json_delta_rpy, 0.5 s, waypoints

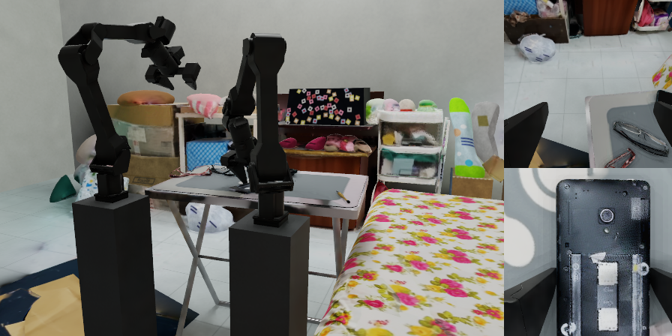R 256 -76 16, 29 -13 -95, -33 -94 3, 72. L 354 227 293, 78 -1 -62, -1 -100 1, 86. Camera -792 -541 294, 89 40 -20, 41 -91 0

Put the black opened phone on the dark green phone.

{"right": {"position": {"x": 1.8, "y": 0.8, "z": 30.0}, "rotation": {"roll": 0.3, "pitch": -0.4, "yaw": 0.0}, "grip": 0.77}}
